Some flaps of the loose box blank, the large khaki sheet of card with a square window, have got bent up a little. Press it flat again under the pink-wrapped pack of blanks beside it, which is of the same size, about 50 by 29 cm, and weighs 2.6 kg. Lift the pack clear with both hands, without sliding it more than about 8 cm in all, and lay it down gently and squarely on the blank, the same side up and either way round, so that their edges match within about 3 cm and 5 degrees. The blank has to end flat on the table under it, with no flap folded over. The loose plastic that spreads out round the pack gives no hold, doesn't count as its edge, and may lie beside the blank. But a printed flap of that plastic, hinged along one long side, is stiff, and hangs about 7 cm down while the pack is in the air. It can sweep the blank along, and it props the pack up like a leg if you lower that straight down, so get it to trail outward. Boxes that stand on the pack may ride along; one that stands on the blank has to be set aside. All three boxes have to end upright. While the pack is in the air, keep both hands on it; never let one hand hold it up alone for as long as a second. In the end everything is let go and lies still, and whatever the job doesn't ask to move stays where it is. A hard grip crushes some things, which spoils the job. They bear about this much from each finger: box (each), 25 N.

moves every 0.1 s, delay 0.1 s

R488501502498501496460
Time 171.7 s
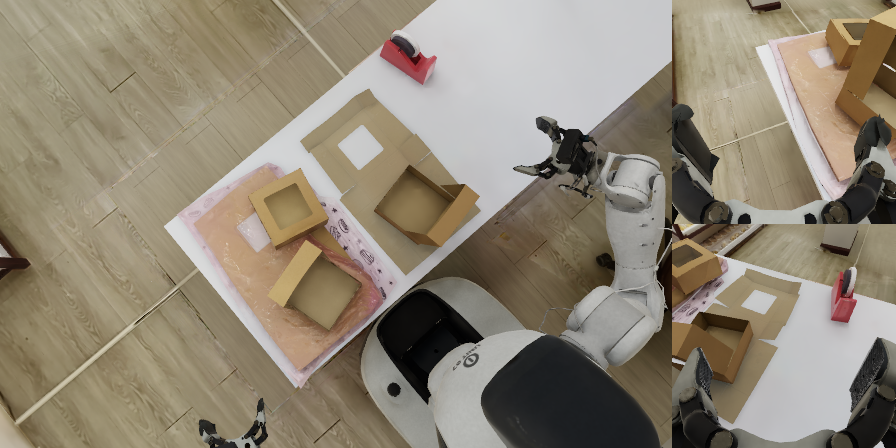C585 R609784324412524542543498590121e679799228 L445783177468527591594499533120e532804115

R477502505495501493460
R457502502493501488460
R446504501491502484460
R437504491491500482462
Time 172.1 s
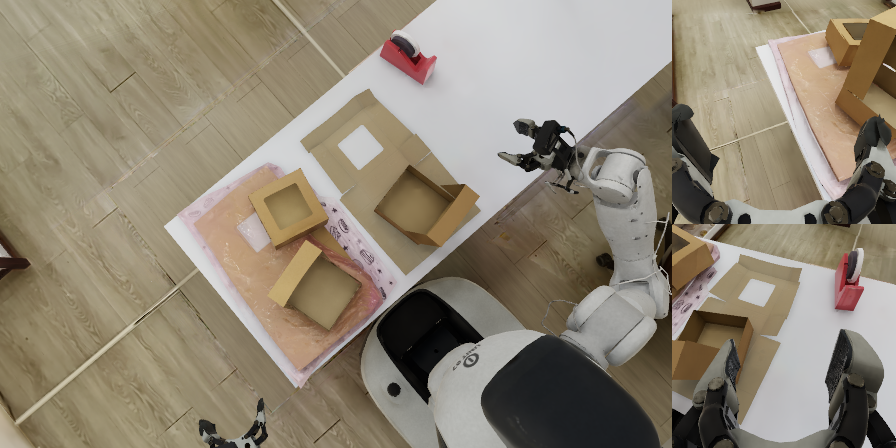C585 R597786326419539543547502588070e681795238 L445783177468527591594499533120e532804115

R436506487491501481477
R436510481491501481491
R439512479491501481500
R444515476491501482500
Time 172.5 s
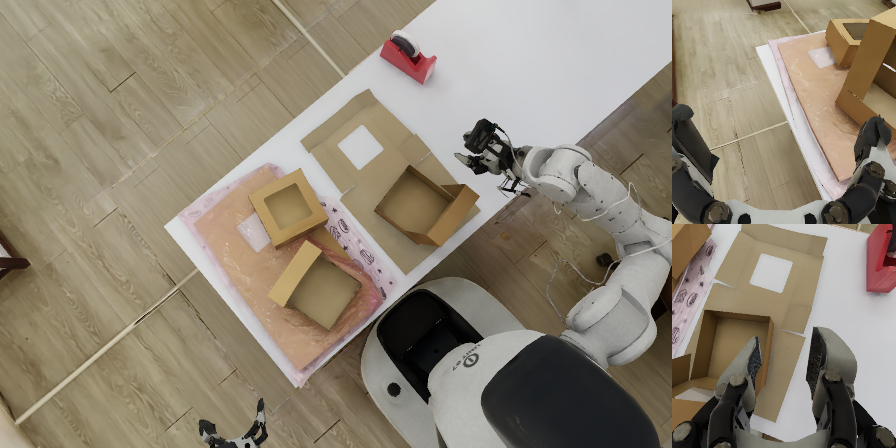C585 R572790321433565537551503586040e677781265 L445783177468527591594499533120e532804115

R443517474490502481500e425493552
R438520466489502481500e412500543
R436522461490502481500e414484540
R444527459491500483500
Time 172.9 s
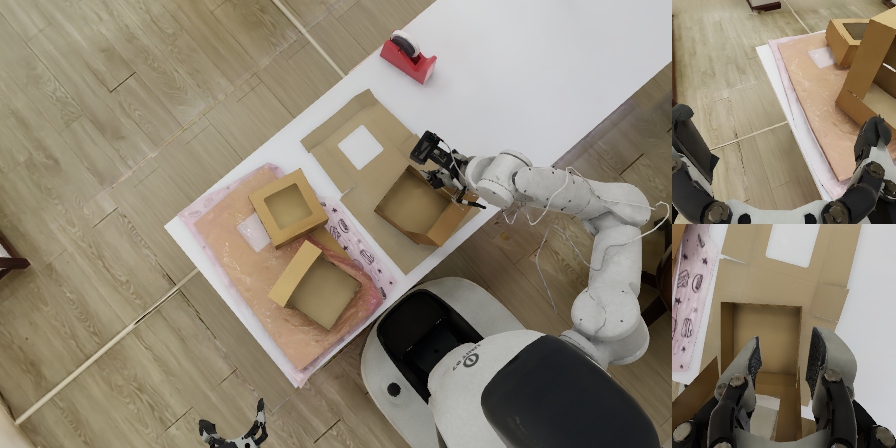C585 R553801310454584528556504582040e655776283 L445783177468527591594499533120e532804115

R459531466493501484500
R471541466492502485500
R478545467492502486500
R489548470493502487500
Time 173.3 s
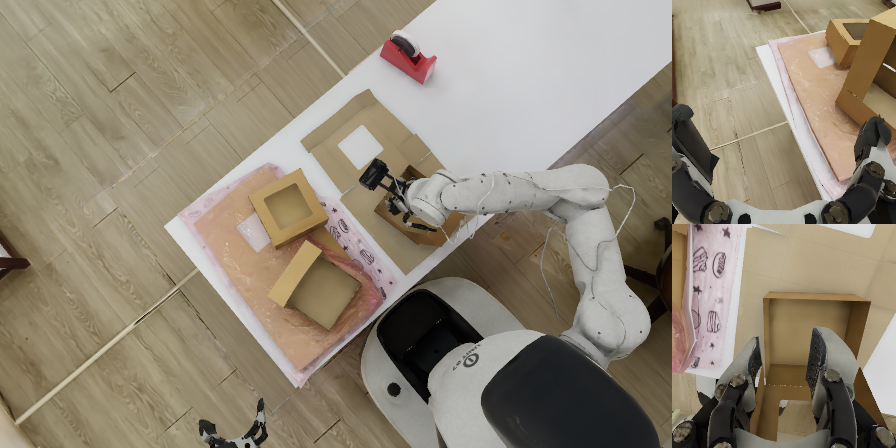C585 R537816295474595517559502581040e631769290 L445783177468527591594499533120e532804115

R497545475494501489500
R502536483496501493500e487500498
R505528487497501495500e494497500
R504512497
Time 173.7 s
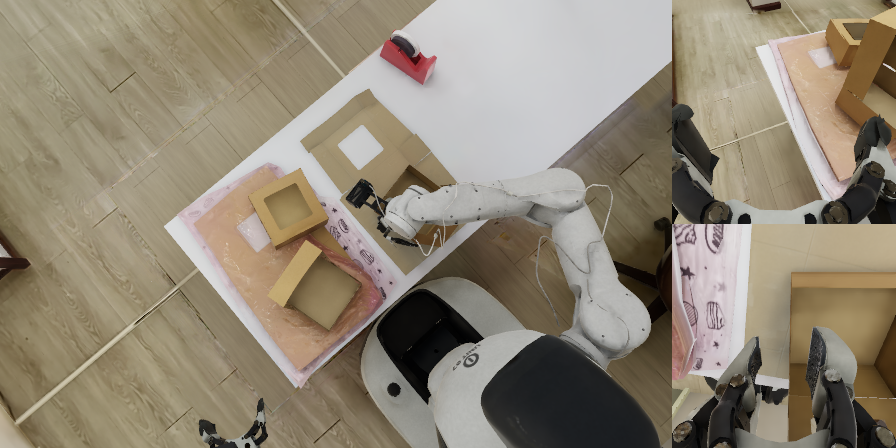C585 R536832286487599509561500579040e622770288 L445783177468527591594499533120e532804115

R500503500
hold
hold
hold
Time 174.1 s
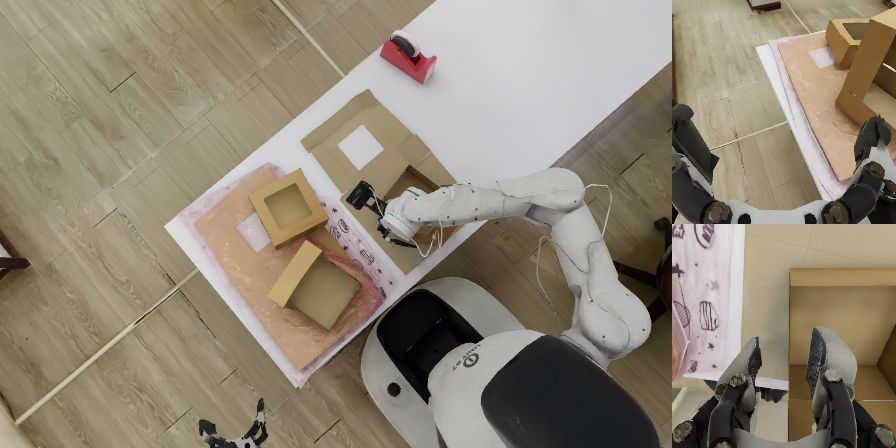C585 R536834285489599509561499579040e621769289 L445783177468527591594499533120e532804115

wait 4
Re499486505
Re497472509
R502499504e496464510
R502499503e495462508
R502499506e493459506
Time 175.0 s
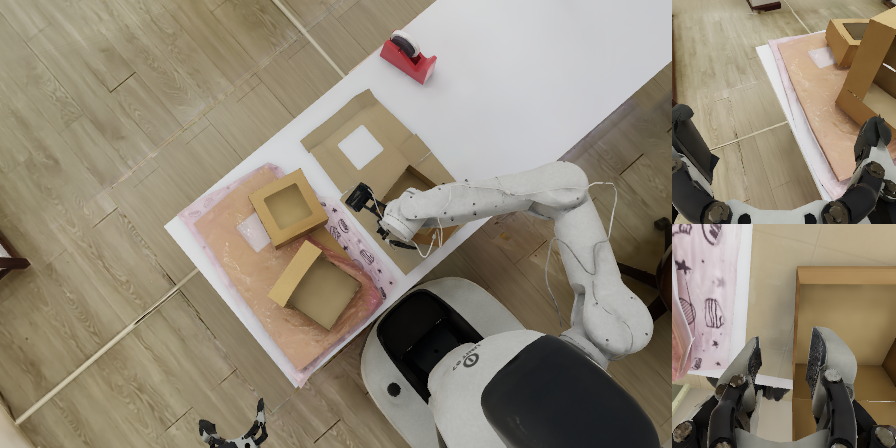C585 R536835283489599507560501580040e619760291 L445783177468527591594499533120e532804115

R501498509503501500500e491455504
R501498511503502500500e490455502
R502499510502502500500
R502500507
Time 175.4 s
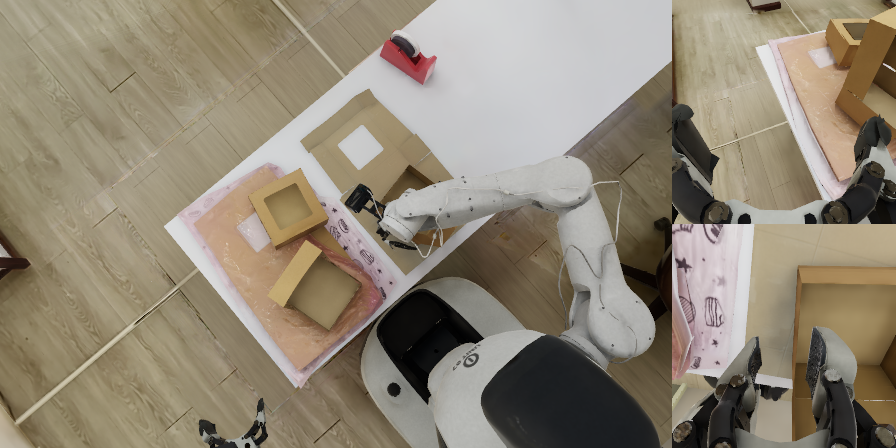C585 R536834284489599508559500580040e617751292 L445783177468527591594499533120e532804115

R502501504e496480500
R502501502e496483500
hold
hold
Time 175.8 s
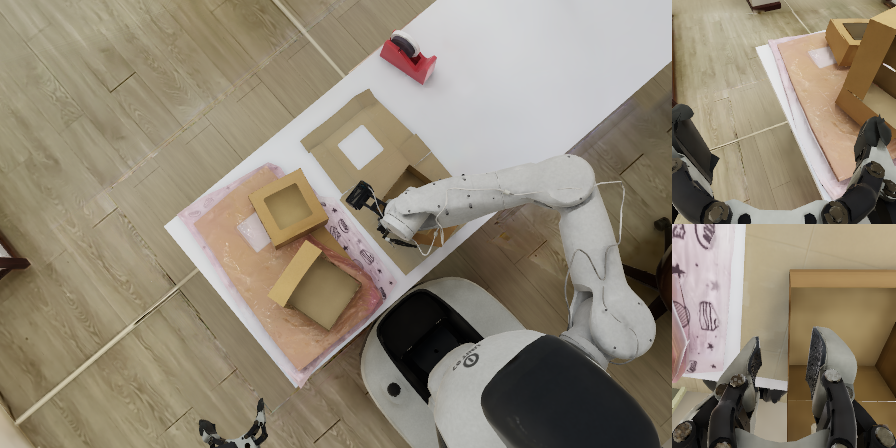C585 R536834286489599510560499580040e616747292 L445783177468527591594499533120e532804115

R500509499499501500495
R499517500500502500495
R501515499500501500494
R502514497499500500490
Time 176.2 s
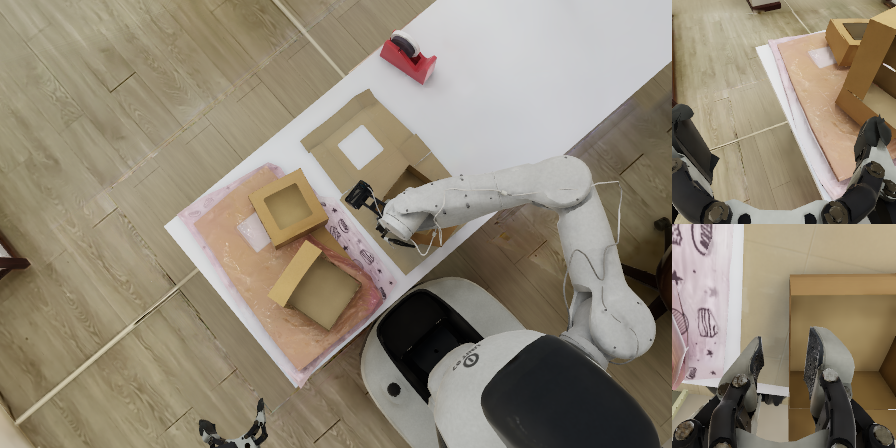C585 R536837286488599510561499579035e615747292 L445783177468527591594499533120e532804115

R501513499499500500490
R502514500499501499493
R501512499
R501509499e496496499
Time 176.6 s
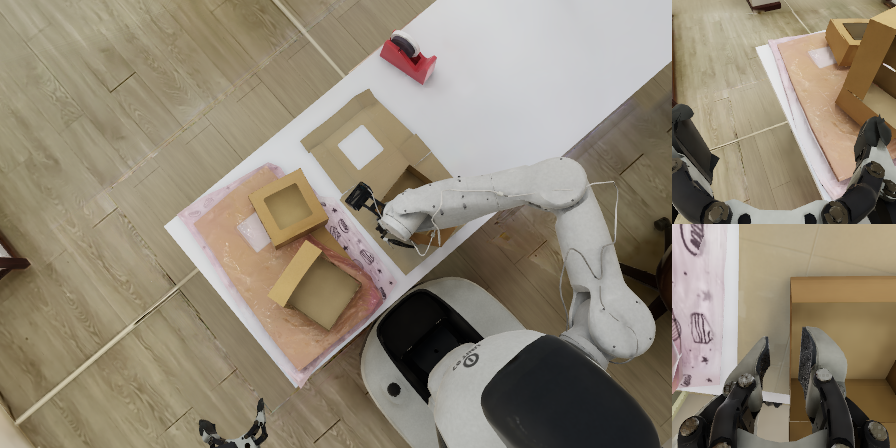C585 R536842286489599509562500579025e615750292 L445783177468527591594499533120e532804115

R501507499500500500495e496495499
R501505501501500500495
R500506500500500500492
R501507499499501500494
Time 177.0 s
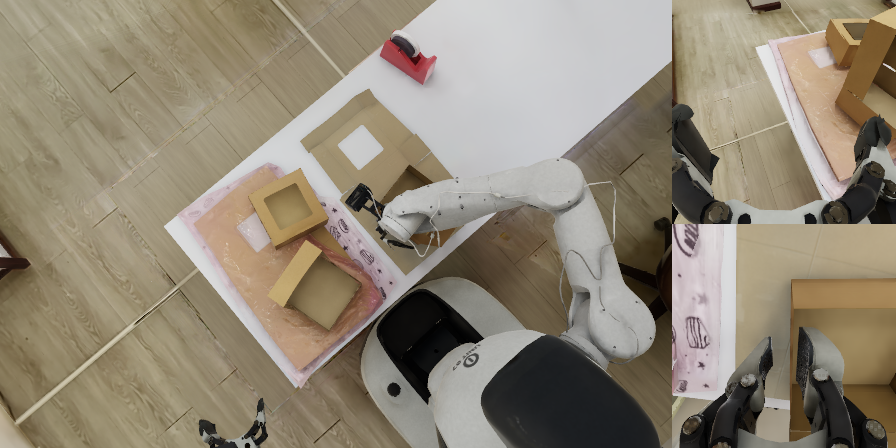C585 R536844285488599510561499579019e614750291 L445783177468527591594499533120e532804115

R502506499499501500491
R502504499499501500492
R501503500500500500494e497495500
R501502500500500500495e497494500
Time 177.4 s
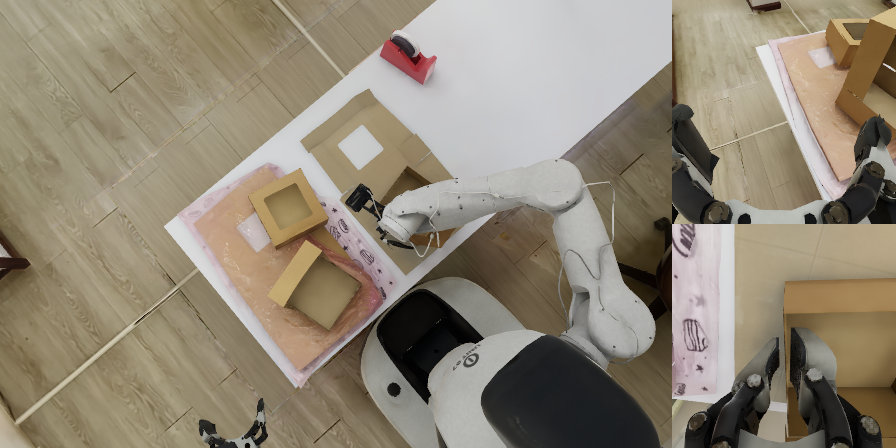C585 R536846285488599509561500579007e614750291 L445783177468527591594499533120e532804115

R500500501500500500495
hold
hold
hold
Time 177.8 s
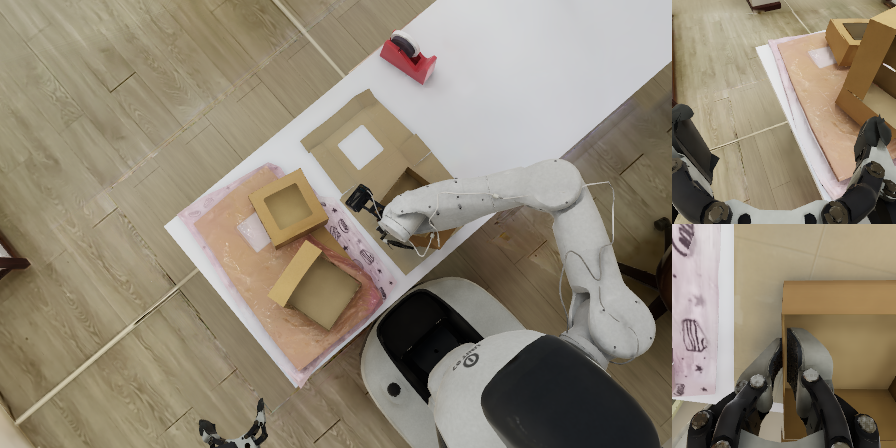C585 R536846285488599509561500579003e613749291 L445783177468527591594499533120e532804115

R500500500500500500505
hold
hold
hold
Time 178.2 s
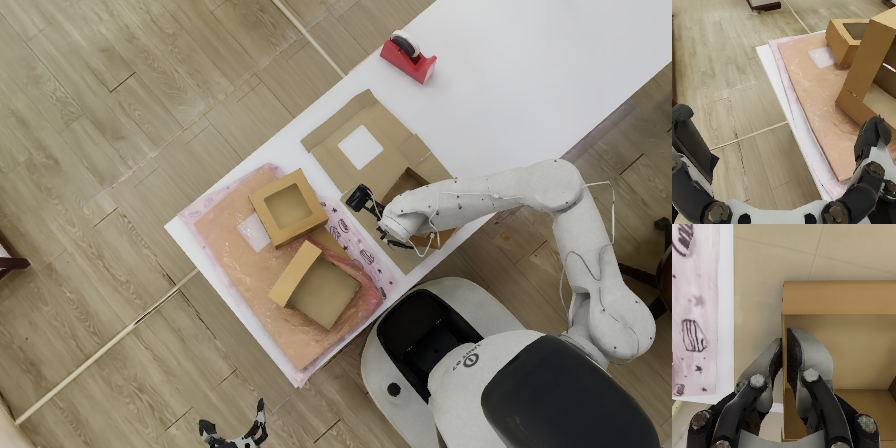C585 R536846285488599509561500579003e613749291 L445783177468527591594499533120e532804115

R500494500
R500488500
R500478501
R500470501
R501465503
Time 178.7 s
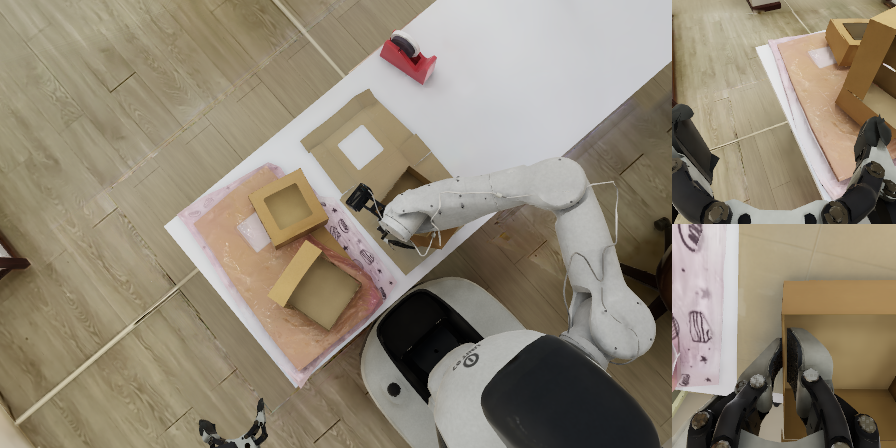C585 R536840285489599509561500579003e614745292 L445783177468527591594499533120e532804115

R503465504
R505472506e508476501
R506479506e507479500
R506489506
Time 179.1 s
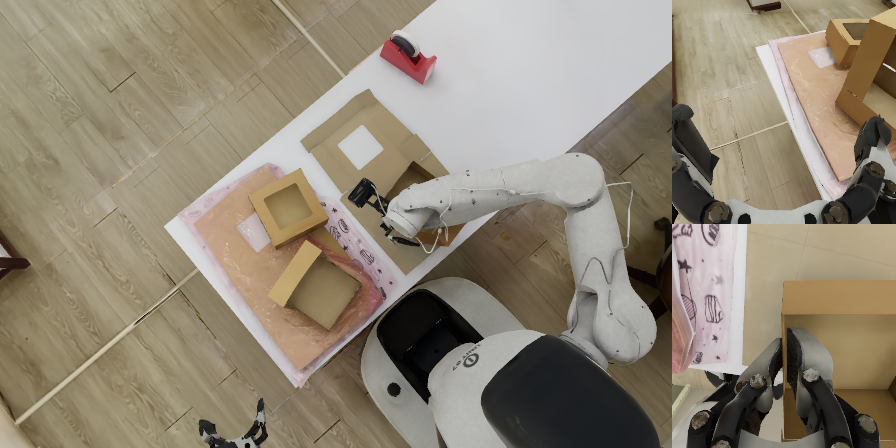C585 R538829286488599509561500579003e617738292 L445783177468527591594499533120e532804115

R503497502
hold
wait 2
R509501506
R518501513
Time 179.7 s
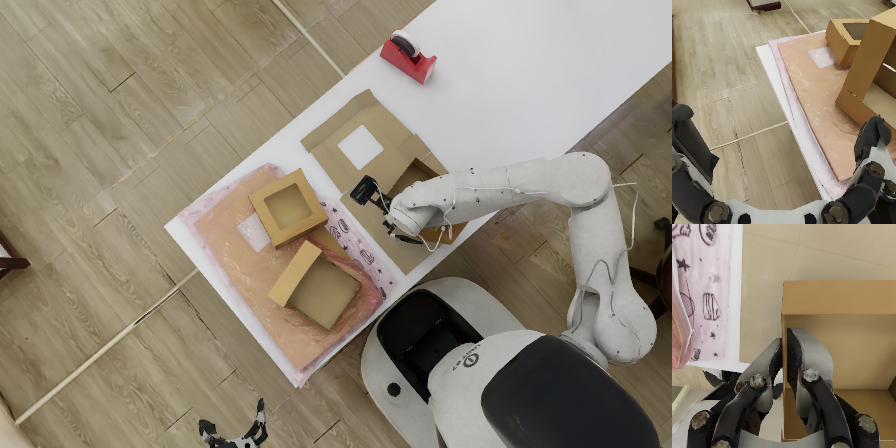C585 R539827287488599509561500579003e619735292 L445783177468527591594499533120e532804115

R530500525
R538500530
R547501537
R551501540
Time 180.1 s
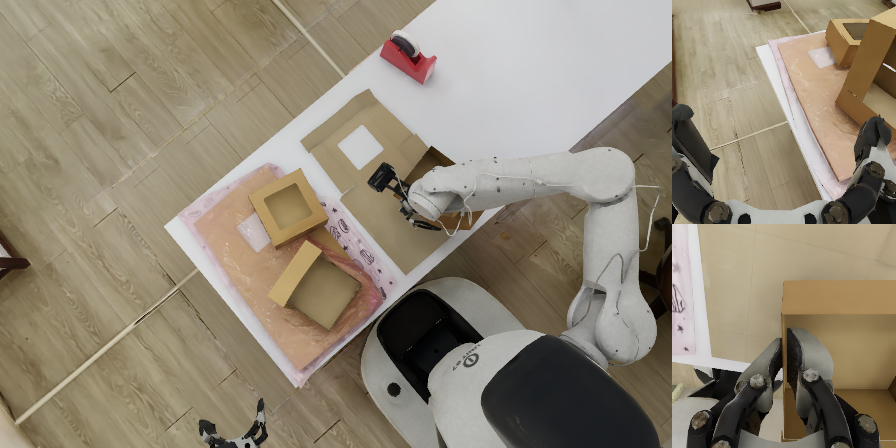C585 R552827297488599509561500579003e631734294 L445783177468527591594499533120e532804115

R554501543
R553500542
R553501542
R553501543
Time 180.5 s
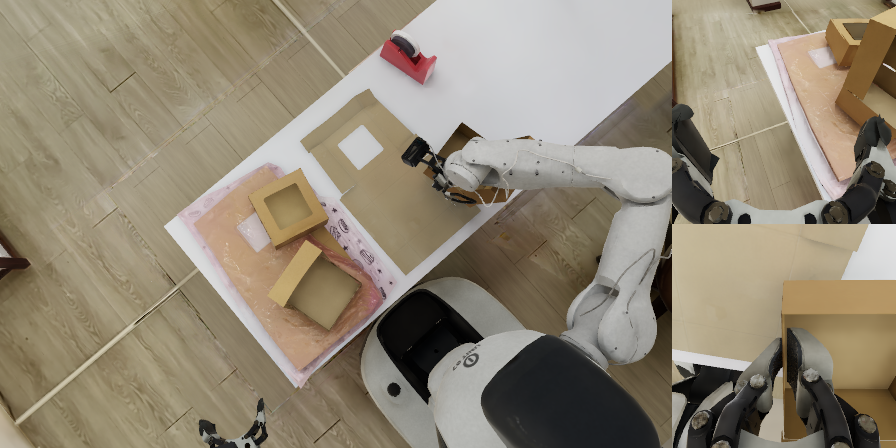C585 R573828313488599509560500580003e650734292 L445783177468527591594499533120e532804115

R554501542
R554500542
R554500543
R553501543
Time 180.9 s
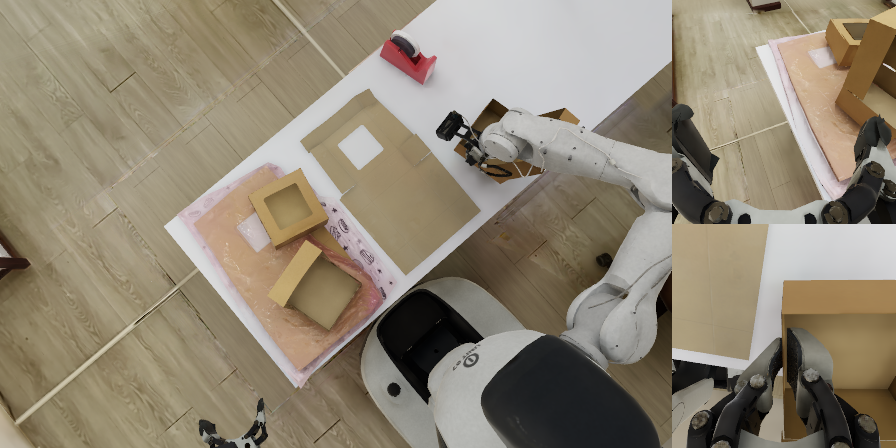C585 R594829329488599508560500580003e663736288 L445783177468527591594499533120e532804115

R554501543
R554501542
R554502543
R555504543
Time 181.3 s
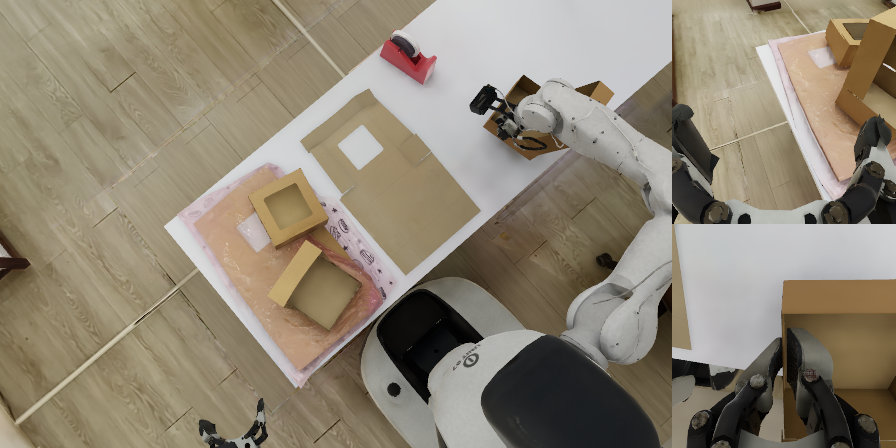C585 R615829346488599509560501580003e669739285 L445783177468527591594499533120e532804115

R548516535
R539527528
R525533516
R516534508
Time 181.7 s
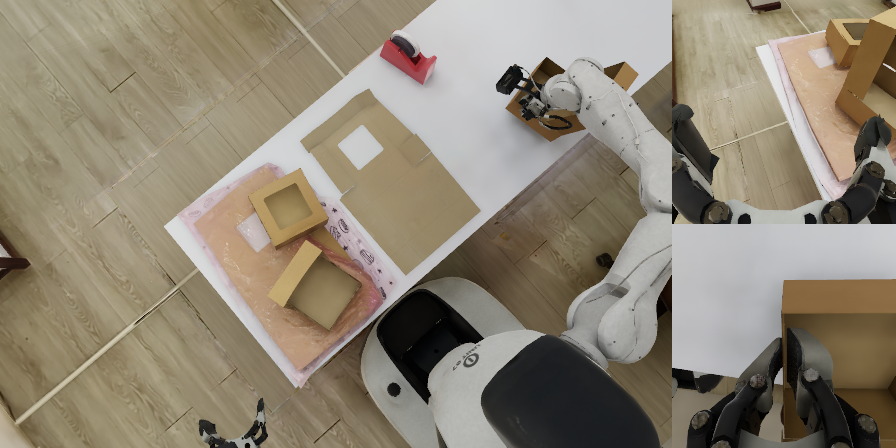C585 R632836359487599509561501579003e666741287 L445783177468527591594499533120e532804115

R507528501
R504522499
R502514499
R501510499
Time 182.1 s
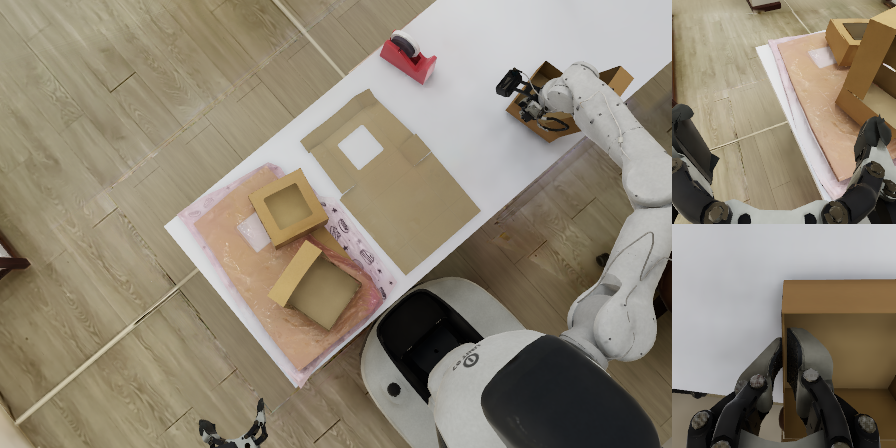C585 R634845361488599509561500579003e661744289 L445783177468527591594499533120e532804115

R501505500
R500502499
hold
hold
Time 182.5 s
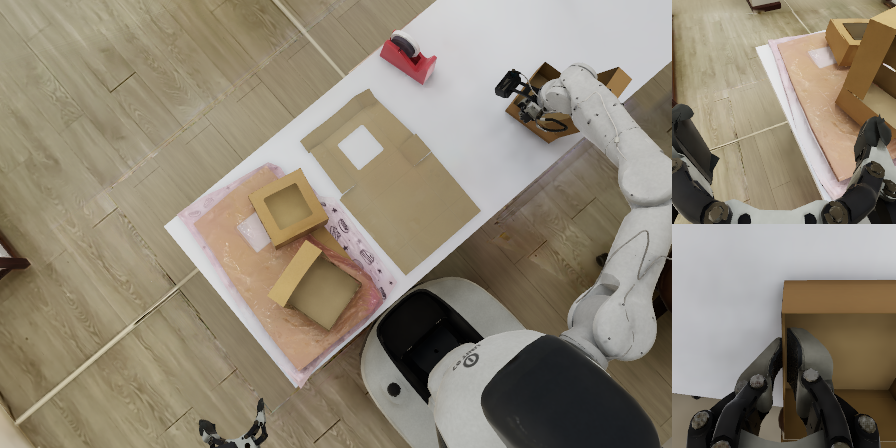C585 R634847361488599509562500579003e660745290 L445783177468527591594499533120e532804115

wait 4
R500501499500500499514
R500500499500500499512
R501498499500500500520
R501496501500500500513
R501485501500500500508
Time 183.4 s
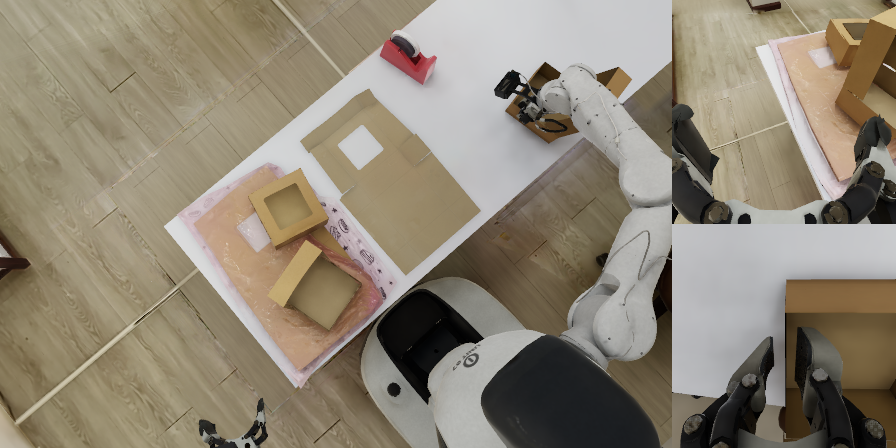C585 R634847360489599509561500579021e661745289 L445783177468527591594499533120e532804115

R500473501
R497466501
R494466500
R494479501
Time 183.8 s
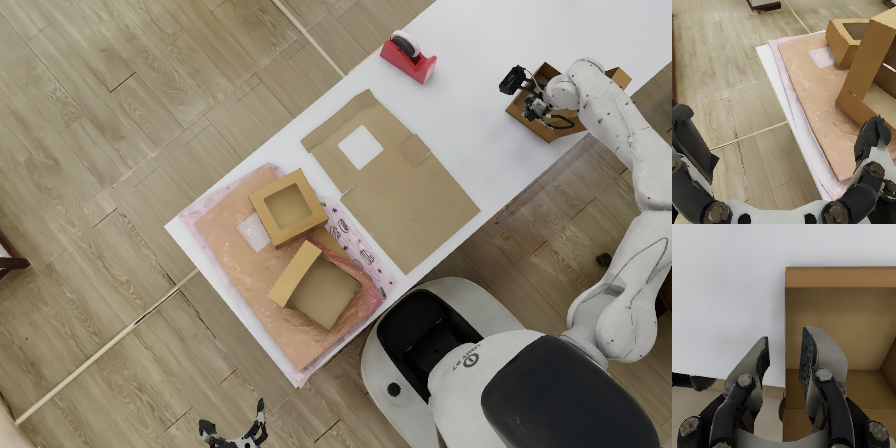C585 R635837360489599508561500579025e664742288 L445783177468527591594499533120e532804115

R496492502
hold
hold
Le502494486
Le504488473
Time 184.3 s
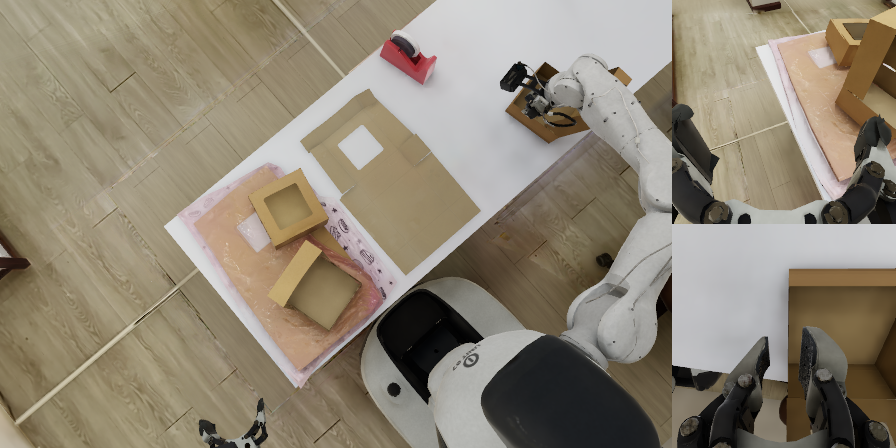C585 R634834360488599509561500579025e666741287 L444782177468527591594499533120e532804114

L501503500e505484467
L501503500e504481466
L501502500e504477464
Le503473462
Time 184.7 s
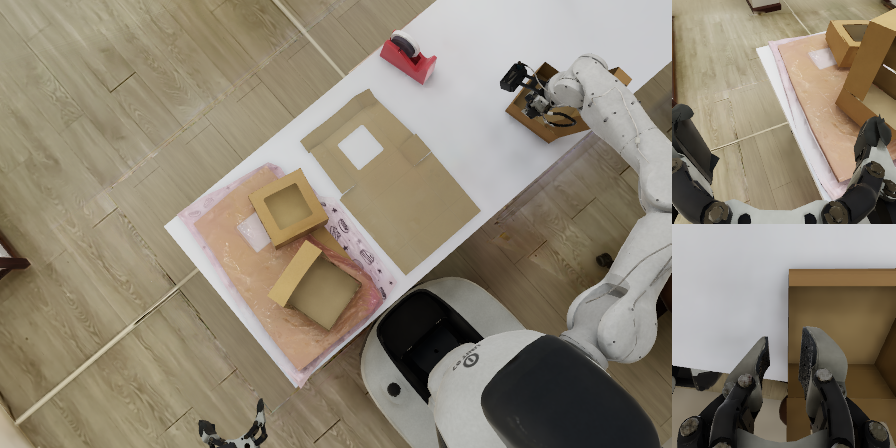C585 R634834360489599509561500579025e666741287 L444782177468527591594499533120e533799104

Le502470462
Le501467462
Le499464464
Le498462465
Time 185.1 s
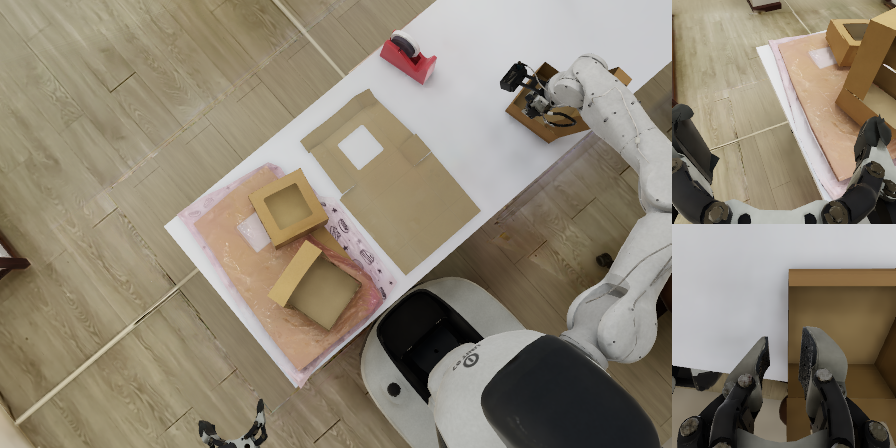C585 R634834360489599509561500579025e666741287 L444782177468527591594499533120e534790093

Le497460468
Le495459470
Le494457472
Le492455475
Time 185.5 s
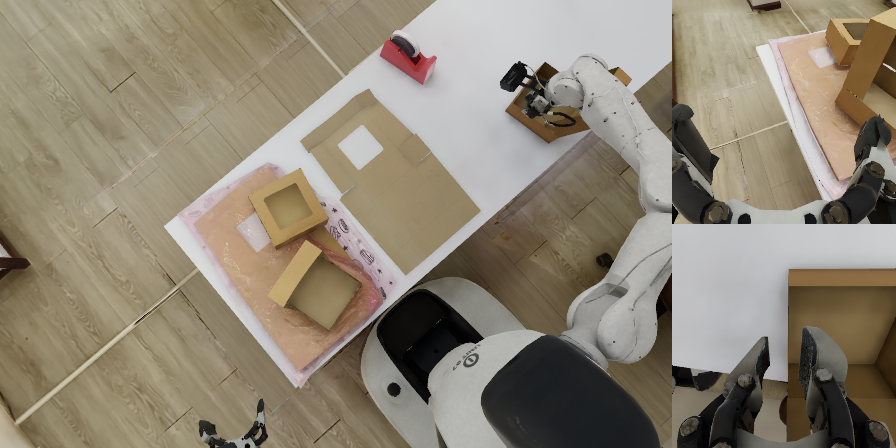C585 R634834360489599509561500579025e666741287 L445782177468528591594499533120e533779083

Le492460480
hold
hold
L499498502
